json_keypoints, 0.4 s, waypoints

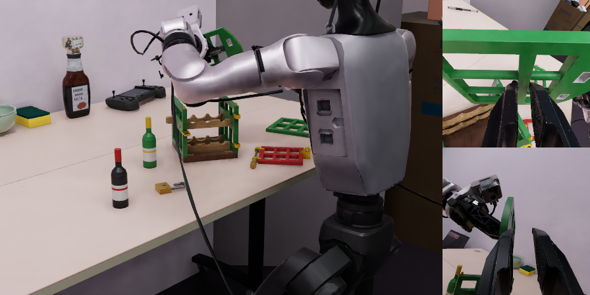R 278 -56 238, 60 57 57, 52 -81 26, 18. L 340 19 230, 32 -90 -30, -84 -42 35, 10. Camera -585 954 466, 66 -68 -32, -72 -69 0
{"right": {"points": [206.0, -123.9, 169.7, 268.1, -40.6, 232.7, 288.0, -71.4, 242.4]}, "left": {"points": [301.4, 126.5, 266.4, 327.5, 12.7, 235.1, 352.4, 25.2, 224.6]}}

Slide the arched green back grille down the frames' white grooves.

{"right": {"points": [206.0, -123.9, 169.6, 268.3, -41.0, 232.8, 287.7, -71.0, 242.2]}, "left": {"points": [303.9, 114.2, 271.8, 338.0, 1.2, 247.8, 354.3, 9.6, 239.8]}}
